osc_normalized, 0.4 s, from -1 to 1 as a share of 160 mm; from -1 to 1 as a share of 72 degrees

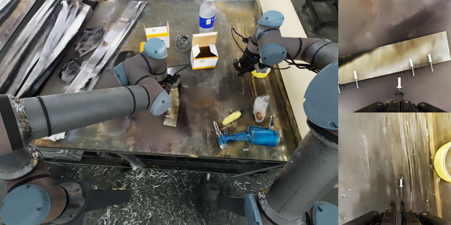R 647 -340 59, -1 0 -100, -13 -99 0, 10. L 487 80 67, 1 2 -100, -94 35 0, 1. Camera 65 -6 757, 43 5 -90, 5 -100 -3

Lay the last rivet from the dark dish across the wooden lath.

[0.000, 0.005, 0.000, 0.000, 0.000, -0.002, 0.77, 0.001, 0.006, 0.001, 0.000, -0.001, 0.024, 1.00]
